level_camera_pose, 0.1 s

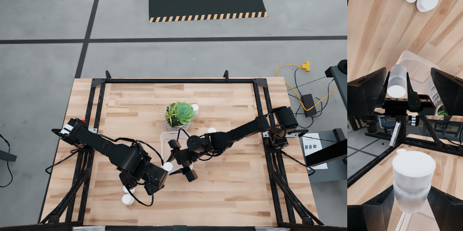R -27 915 170, -80 43 -42, -46 1 89, 42. L -98 839 153, 14 99 9, -52 0 85, 62. Camera 1045, -1 91 42, 100 1 0
R493729292420543458454501589042 L476710288514599509448500585062

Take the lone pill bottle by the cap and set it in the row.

R482729291421542455450500587029 L476710289514599509449500586062
